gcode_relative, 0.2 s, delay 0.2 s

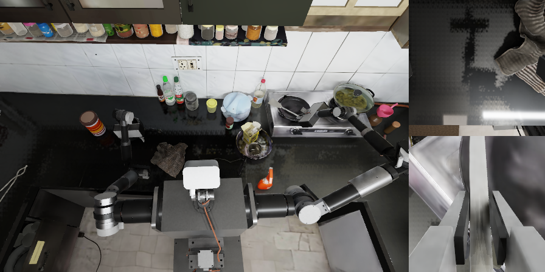R 563 -597 260, 51 21 -84, 68 -70 23, 11. L 475 412 195, 2 -4 -100, -1 -100 4, 82. Camera -177 -12 1358, 50 0 -87, -3 -100 -2

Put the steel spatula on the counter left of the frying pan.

T1 G91 G1 X-12.6 Y53.9 Z-2.5 A0.8 B0.4 C-2.0 S0.0
T2 G91 G1 X0.0 Y0.0 Z0.0 A0.0 B0.0 C0.0 S81.2
